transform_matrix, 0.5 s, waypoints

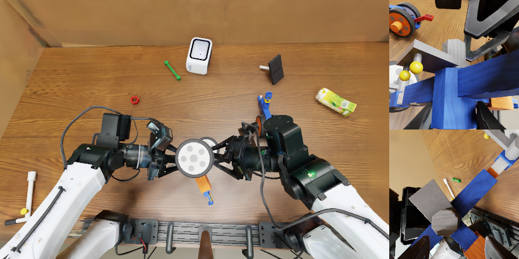R 186 -14 212, 13 89 -45, -35 -38 -86, 47. L 182 68 197, 4 -93 -37, -87 -21 45, 33. Camera 42 6 748, 38 5 -92, 2 -100 -5
right matrix: 0.928 -0.350 0.131 0.186 -0.269 -0.380 0.885 -0.014 -0.260 -0.856 -0.447 0.212; gripper: 0.047
left matrix: 0.494 -0.868 0.035 0.182 -0.309 -0.213 -0.927 0.068 0.813 0.447 -0.374 0.197; gripper: 0.033

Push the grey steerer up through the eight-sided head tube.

right matrix: 0.928 -0.326 0.179 0.196 -0.298 -0.363 0.883 -0.021 -0.223 -0.873 -0.434 0.220; gripper: 0.048
left matrix: 0.497 -0.867 0.036 0.182 -0.308 -0.215 -0.927 0.068 0.811 0.450 -0.374 0.197; gripper: 0.012
